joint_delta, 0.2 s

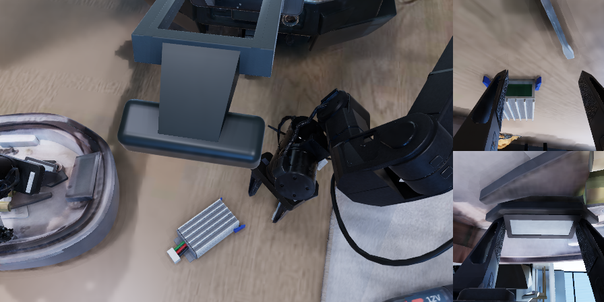R joints -6 97 -72 21 8 2, 219 -350 91, -50 6 -86, -15 -99 2, 63. L joints -38 131 -47 -78 25 -143, 186 64 37, 24 -22 -95, 69 72 0, 60. Camera 518 42 758, -51 -8 -86, -16 99 0

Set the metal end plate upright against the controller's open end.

R498482515498502497490 L500500500500500500501
